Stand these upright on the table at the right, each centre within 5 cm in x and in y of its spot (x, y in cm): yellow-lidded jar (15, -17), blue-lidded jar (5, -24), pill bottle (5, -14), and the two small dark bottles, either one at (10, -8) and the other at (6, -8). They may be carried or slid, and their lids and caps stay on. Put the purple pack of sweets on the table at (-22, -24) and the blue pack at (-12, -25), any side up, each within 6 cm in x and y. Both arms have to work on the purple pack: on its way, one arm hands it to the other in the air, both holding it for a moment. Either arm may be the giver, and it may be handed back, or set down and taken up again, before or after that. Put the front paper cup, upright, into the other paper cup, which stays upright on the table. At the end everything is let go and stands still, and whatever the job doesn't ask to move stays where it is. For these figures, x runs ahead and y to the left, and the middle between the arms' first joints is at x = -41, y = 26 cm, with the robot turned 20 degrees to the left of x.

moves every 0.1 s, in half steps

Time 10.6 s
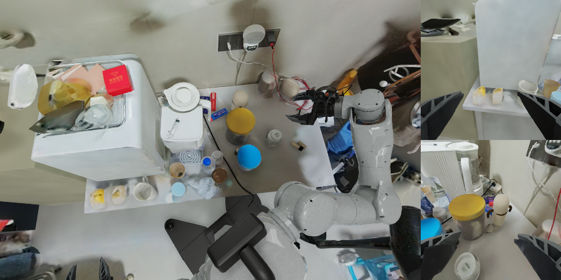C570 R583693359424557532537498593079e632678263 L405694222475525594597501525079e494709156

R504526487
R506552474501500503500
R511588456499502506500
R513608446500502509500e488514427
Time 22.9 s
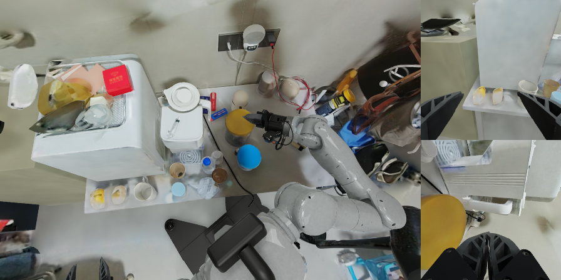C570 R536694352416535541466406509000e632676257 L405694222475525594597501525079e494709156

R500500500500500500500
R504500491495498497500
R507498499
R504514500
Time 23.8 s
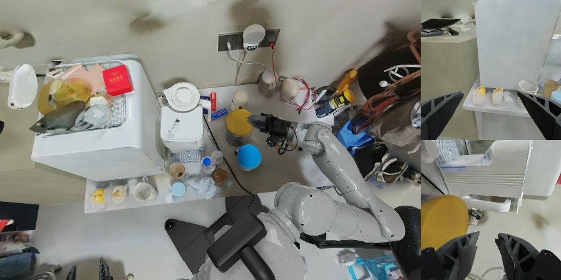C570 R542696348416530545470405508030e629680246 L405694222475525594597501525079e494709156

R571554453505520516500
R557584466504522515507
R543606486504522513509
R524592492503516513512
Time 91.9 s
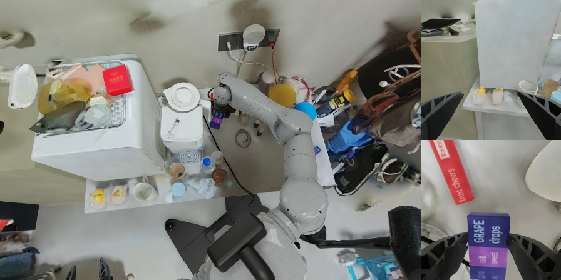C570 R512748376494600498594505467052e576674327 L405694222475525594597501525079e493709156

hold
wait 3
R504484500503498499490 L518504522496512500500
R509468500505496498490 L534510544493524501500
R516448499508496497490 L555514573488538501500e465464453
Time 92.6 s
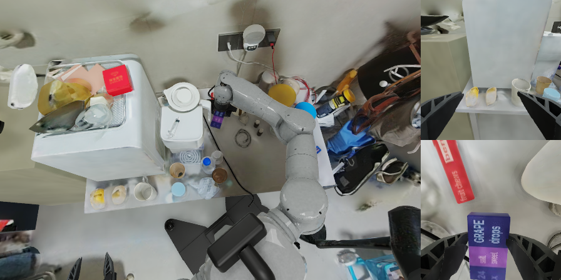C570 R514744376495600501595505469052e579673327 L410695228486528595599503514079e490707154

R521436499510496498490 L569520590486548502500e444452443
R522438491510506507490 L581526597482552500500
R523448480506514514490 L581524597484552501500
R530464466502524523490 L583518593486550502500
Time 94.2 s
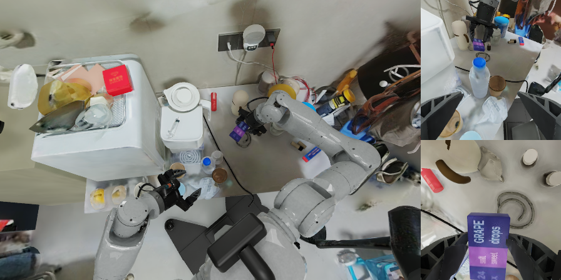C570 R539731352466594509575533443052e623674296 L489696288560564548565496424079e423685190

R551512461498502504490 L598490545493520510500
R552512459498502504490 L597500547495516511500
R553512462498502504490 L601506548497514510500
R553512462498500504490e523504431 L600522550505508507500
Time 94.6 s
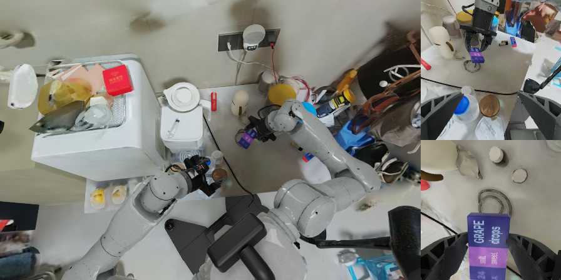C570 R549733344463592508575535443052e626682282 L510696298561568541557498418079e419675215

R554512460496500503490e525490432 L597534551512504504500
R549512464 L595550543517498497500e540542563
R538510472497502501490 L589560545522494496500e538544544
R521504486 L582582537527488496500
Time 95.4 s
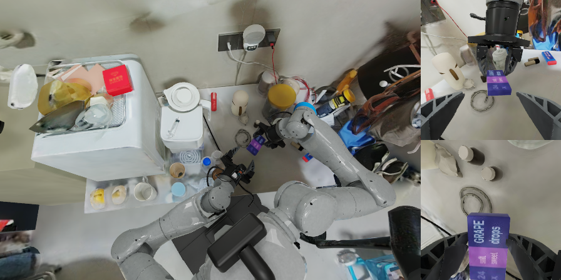C570 R557735338461592507574535443052e631678272 L542722319552536577573528437076e439699229

L549578513519488494500
L525542508508494497500
Re505486503 L510520498
Re506486501
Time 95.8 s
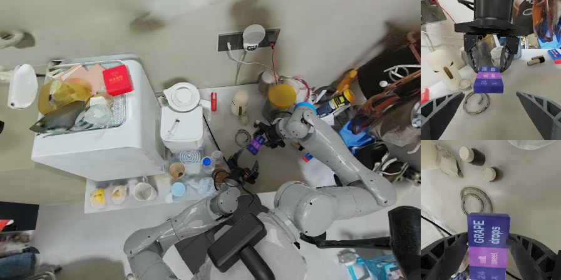C570 R558735338461592507574535443052e631677272 L547730321550530581576531442075e445704229

hold
hold
hold
L507502513500500500495
L514504525500500500495
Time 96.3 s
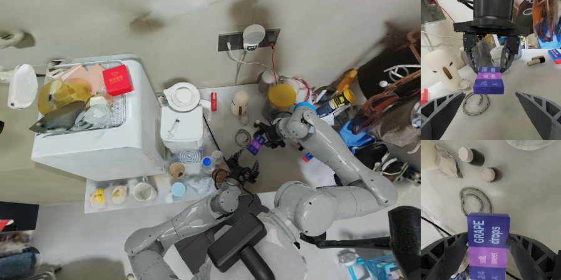C570 R558735338461592507574535442052e631677272 L548730322550531581575530442072e446705230

L520506537500500500495
L522510545
L517510538
L512508526
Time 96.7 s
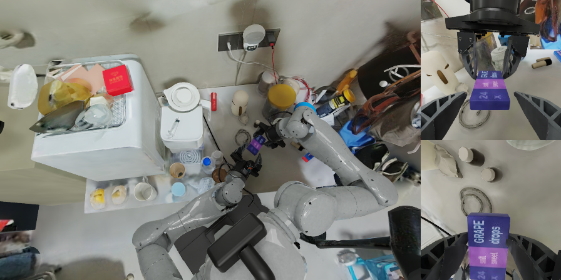C570 R558735338461592507574535443052e631676272 L552732329550531581575530442069e451705235

L504504513499498502460
L502500505499498502460
L499500502500500500460
L500500500500500500460
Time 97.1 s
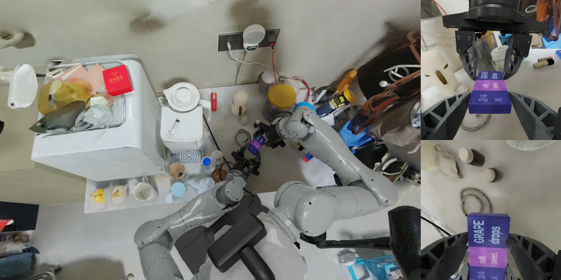C570 R558735338461592507574535442052e631676272 L553733331550531581575530442052e453705236

L498500499500500500460
L498500499500500500460
hold
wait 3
R501500498500500500523
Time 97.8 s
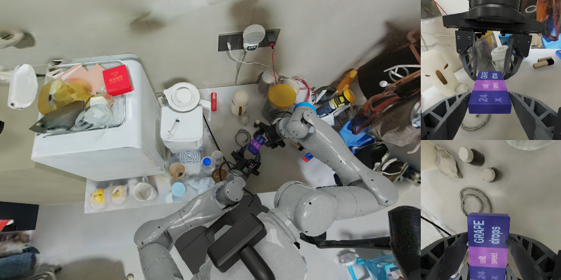C570 R558735338461592507574535442053e631676272 L553732330550531581575530442052e453705236

R501500498500500500523
R500500500500500500519
hold
hold
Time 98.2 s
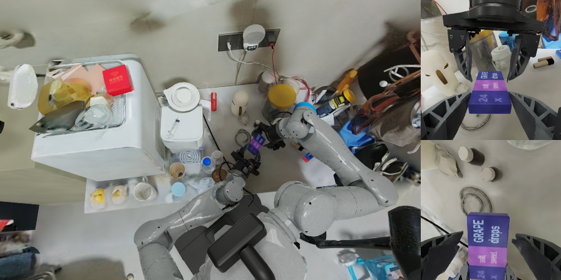C570 R558735338461592507574535442074e631676272 L552733330550531581576530442052e453705236

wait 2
R504488500
R510474498
R521472493499504497500 L514504498500502500490
R533478488498508495500 L526508493498506499490
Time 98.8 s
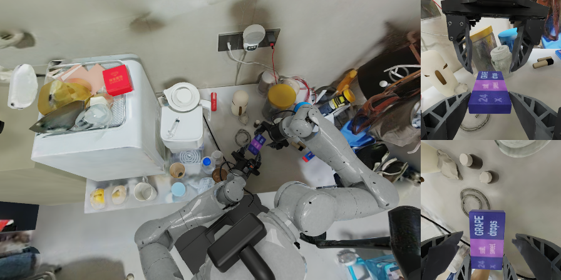C570 R561731337463593507574533441074e632676270 L554733330551531580575530441052e453705236

R545492482496510494500e514474467 L545514487497510496490
R551504479495512493500e516464463 L555518485497512496490
R547510477494512490500 L549516487496512498490
R536508482496510494500 L536512491498508499490
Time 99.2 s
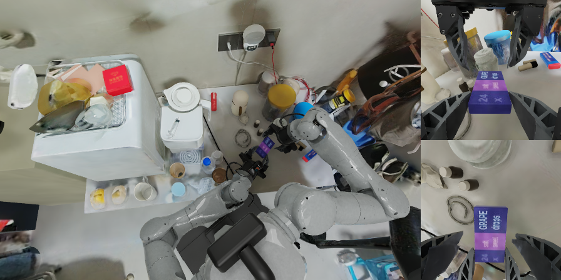C570 R570731333469595507570528435074e633672264 L563736328557532576571528435052e457706238

R518504491499506497500 L518506496
R506502496e504488497 L508504497
Re504488502
hold
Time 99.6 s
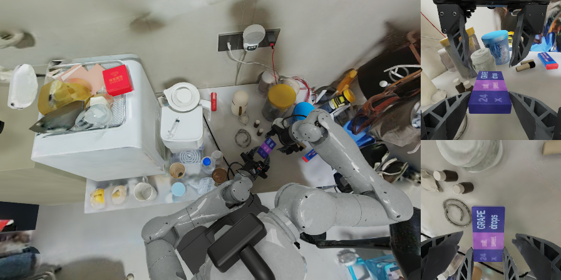C570 R572732332470595507569527433074e634671262 L564736327558532575570527434052e458706239

hold
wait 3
R496508500
R490518497500498500500
R490528497498498499495
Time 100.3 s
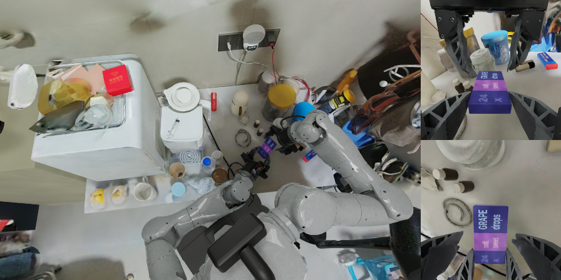C570 R570734332469595507570527434073e634671263 L565736327558532575570527434052e458706239

R490532497498498499495
R494526499
R494520499
R497512501500500500460
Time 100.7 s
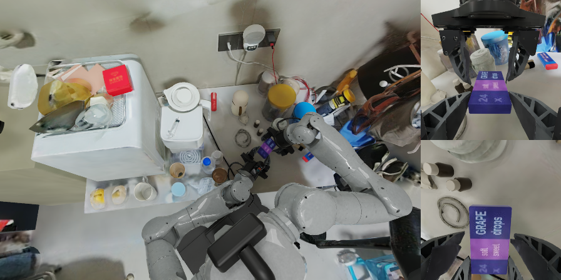C570 R569738332469595506570527434062e634671264 L565736327558532575570527434052e458706239

R500506500500500500460
R502502501500500500460
R502500501500500500460
R502500501500500500460
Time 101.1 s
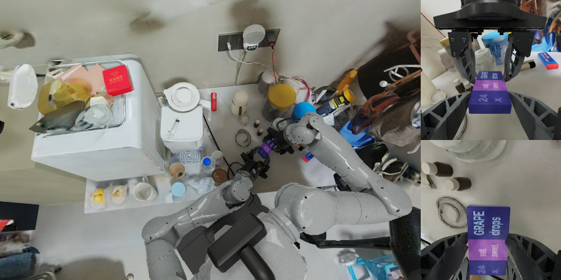C570 R569738332469595506570527434052e634671264 L565736327558532575570528434052e458706239

R502500501500500500460
hold
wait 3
L501500498500502500519
L501500498500502500519
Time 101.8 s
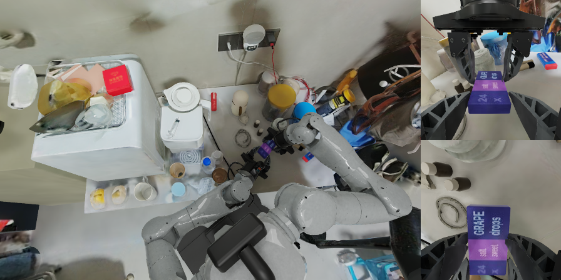C570 R569738332469595506570527434052e634671264 L565736327559532574570527434060e458706239

L498500499500500500516
L494500504
L494500504
L496500503
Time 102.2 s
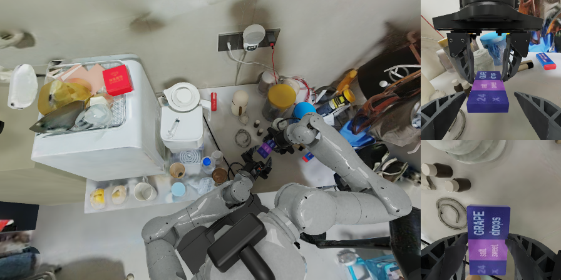C570 R569738332469595506570527434052e634671264 L565736327559532575570527434070e458706239

L496500503
L489496490
L481490479
R528502485501502498490 L467482468495496502500
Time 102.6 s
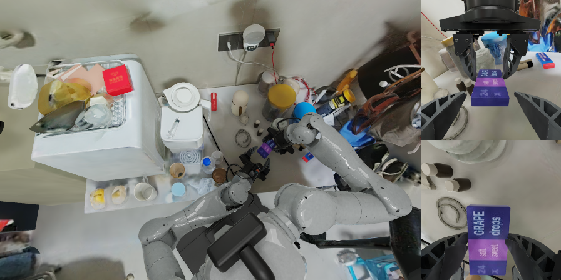C570 R570738332469595507570527434052e634671262 L562735324558533575570527434070e455706237

R555502470 L454476461489492504500
R595506449499506493490 L437464470479484505500
R621508438501508489490 L423458479469476509500
R627514438497514487490 L428458479467474508496e513526466
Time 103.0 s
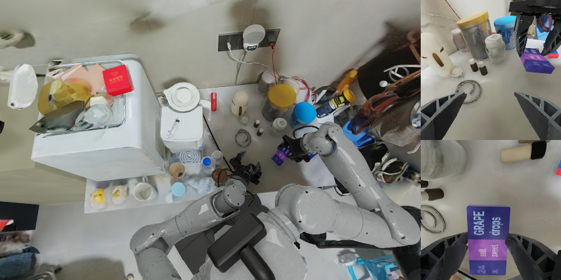C570 R589739322474596508569525432052e632669245 L547730318544551574577520440069e450706231

R621518446494522486490 L434464476470474507500e530536466
R615524457490528484490 L441480470469474504500
R611528462489532481490e486502462 L451484469471476504500
R607530464488534480490e487508473 L452494462472478506500e486476533
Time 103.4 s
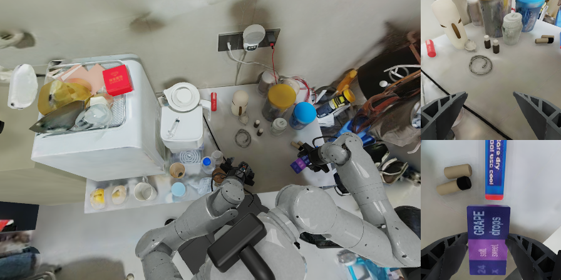C570 R612744314487599506557512418052e630667234 L535728311528570566587511452067e453709230

R603530469488536483490 L448498461472478511500e491480527
R594532473488532483490 L450506453472476511495
R583534472490528484490 L454512448471476508495
R547536481494516490490 L461516453475482510500e420356592
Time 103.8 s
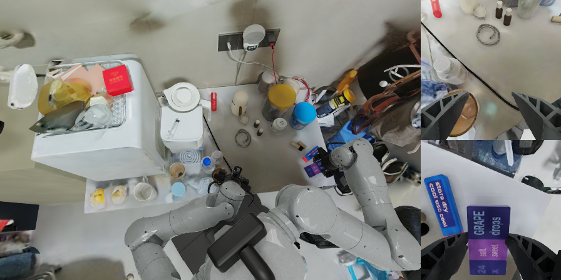C570 R629750309500600501539501408052e629668232 L526731299515585550594504465062e446698239

R519540489496506498490 L447514471485486517500
R504534497 L472508484493492510500
R501528498 L493500496e487448522
R499516497498500499518 Le492464516
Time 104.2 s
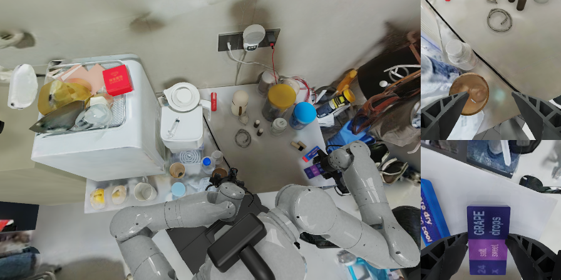C570 R631756309500600500537500407052e628670233 L521733296507588546595508470062e440683247

R499506497498500499518
R501502498500500500515
hold
hold
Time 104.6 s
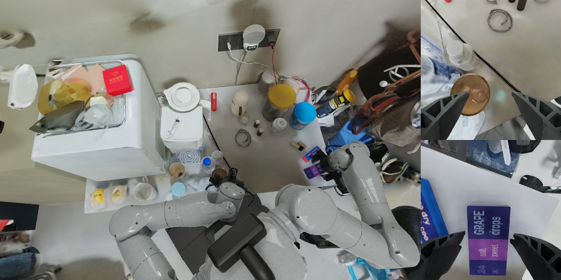C570 R631756308500600500537500407068e628671233 L521733296507588547595508470062e440682248

hold
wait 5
R500488500 L499510506500500500483
R500474500 L496520512500500500483
R502452501 L493536514498500499474e492476507
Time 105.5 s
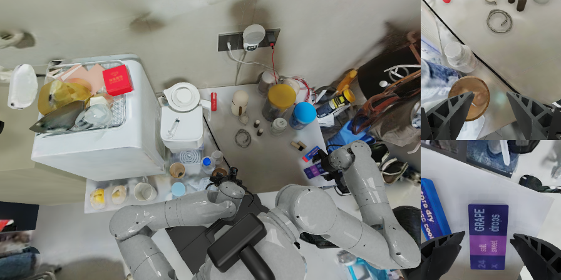C570 R631753308500600500537500407068e628669233 L522735298509588547595507469043e440681248

R504440500 L490546515498500499482e491472509
R510432503 L485540513500498504488
R513428504 L490536502
R513438504 L498520499500500500472
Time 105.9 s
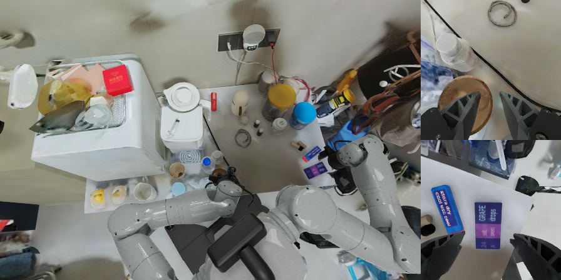C570 R632740308499600500537500407068e629665232 L521742300508588547595508469020e440678249

R513450506 L498508499500500500473e498474513
R507472504 L498484499500500500487e497458519
R504490502 L501466498
L502456501
